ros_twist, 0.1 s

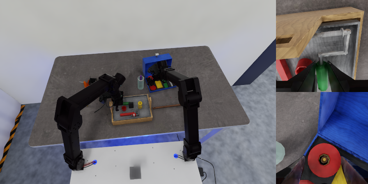R 536 -160 34, 47 38 -80, 64 -77 1, 56. L 321 60 87, 2 -17 -99, 100 -5 3, 19. Camera -127 -16 881, 55 -4 -83, -8 -100 -1

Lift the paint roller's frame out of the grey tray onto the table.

right_twist: {linear: {x: -0.030, y: -0.029, z: 0.092}, angular: {x: 0.01, y: -0.02, z: -0.06}}
right_gripper: {position: 0.056}
left_twist: {linear: {x: -0.033, y: 0.094, z: -0.046}, angular: {x: 0.27, y: -0.19, z: -0.30}}
left_gripper: {position: 0.000}
